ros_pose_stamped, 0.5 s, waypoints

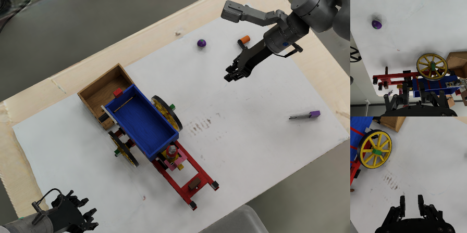R 473 -272 125, 14 59 -79, 66 -66 -37, 23. L 349 187 194, 9 -50 -86, 99 17 0, 21. Camera 189 64 1038, 27 -16 -95, -51 -86 0
right_pose: {position: {x: 0.4732, y: -0.2721, z: 0.1252}, orientation: {x: -0.893, y: -0.314, z: -0.174, w: 0.271}}
right_gripper: {position: 0.0232}
left_pose: {position: {x: 0.3488, y: 0.1873, z: 0.1936}, orientation: {x: 0.623, y: 0.737, z: -0.169, w: 0.200}}
left_gripper: {position: 0.0206}

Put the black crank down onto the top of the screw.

right_pose: {position: {x: 0.5295, y: -0.3681, z: 0.0710}, orientation: {x: -0.984, y: -0.096, z: -0.123, w: 0.084}}
right_gripper: {position: 0.0225}
left_pose: {position: {x: 0.3488, y: 0.1874, z: 0.1937}, orientation: {x: 0.623, y: 0.737, z: -0.169, w: 0.200}}
left_gripper: {position: 0.0200}
